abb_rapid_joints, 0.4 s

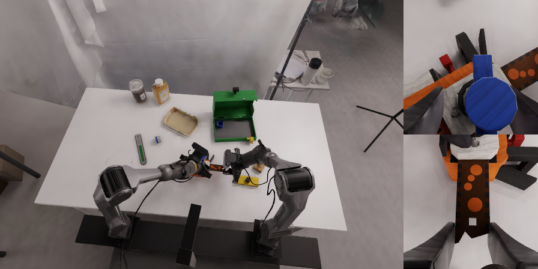R joints 28 102 -44 53 40 -116, 264 -127 56, 4 55 -84, 100 -7 0, 32. L joints -57 100 -55 40 21 -58, 270 -9 80, 48 -30 -83, -54 -84 -1, 55. Camera -150 -30 1059, 51 2 -86, 6 -100 1
T_ROB_R: MoveAbsJ [28.1,102.4,-43.9,52.8,40.4,-115.7], vmax, fine, tool0;
T_ROB_R: g_MoveTo 32.0;
T_ROB_L: MoveAbsJ [-56.9,100.1,-55.3,39.5,20.8,-57.7], vmax, fine, tool0;
T_ROB_L: g_MoveTo 54.9;

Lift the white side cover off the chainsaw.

T_ROB_R: g_MoveTo 0.0;
T_ROB_L: MoveAbsJ [-56.9,100.2,-55.9,39.8,20.8,-57.9], vmax, fine, tool0;
T_ROB_L: g_MoveTo 14.6;
